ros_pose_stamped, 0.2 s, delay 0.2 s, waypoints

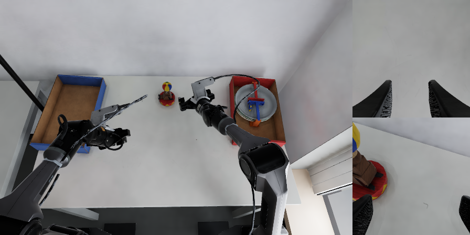R 529 -84 69, 72 30 -62, 38 -92 0, 93. L 300 178 124, 27 -26 -93, 15 -94 31, 40. Camera -3 1 850, 48 -3 -87, 1 -100 3
right_pose: {position: {x: 0.5287, y: -0.0836, z: 0.0689}, orientation: {x: -0.882, y: -0.175, z: -0.428, w: 0.087}}
right_gripper: {position: 0.0929}
left_pose: {position: {x: 0.3000, y: 0.1783, z: 0.1242}, orientation: {x: 0.977, y: 0.097, z: 0.124, w: 0.147}}
left_gripper: {position: 0.0398}

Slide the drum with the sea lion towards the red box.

right_pose: {position: {x: 0.5154, y: -0.0412, z: 0.0641}, orientation: {x: -0.853, y: -0.198, z: -0.468, w: 0.117}}
right_gripper: {position: 0.0938}
left_pose: {position: {x: 0.3091, y: 0.1987, z: 0.1284}, orientation: {x: 0.971, y: 0.163, z: 0.123, w: 0.126}}
left_gripper: {position: 0.0400}
